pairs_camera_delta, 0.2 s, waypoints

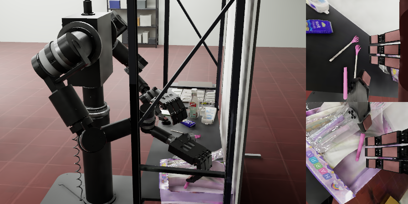R 207 311 1584, 84 28 46, 9 77 -64, 31, tips -21 93 158, -36 124 153, -39 143 128, -36 162 102. L 107 115 2060, -41 78 -47, -88 -20 44, 46, tips -21 -99 157, -27 -146 161, -35 -165 135, -34 -183 108. Camera 925, 0 -94 -34

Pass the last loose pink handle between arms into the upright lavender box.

R: position x=-3 y=-34 z=+0 rotation rx=+0.4 ry=-0.4 rz=-0.2 grip=+1 thumb thumb_x=+0 thumb_y=+0 thumb_z=+0 index index_x=+1 index_y=+1 index_z=+0 middle middle_x=+0 middle_y=+1 middle_z=+1 ring ring_x=+0 ring_y=+1 ring_z=+1 | L: position x=+0 y=+0 z=+0 grip=-1 thumb thumb_x=-1 thumb_y=+0 thumb_z=-1 index index_x=+0 index_y=+0 index_z=+0 middle middle_x=+0 middle_y=+0 middle_z=+0 ring ring_x=+0 ring_y=+0 ring_z=+0
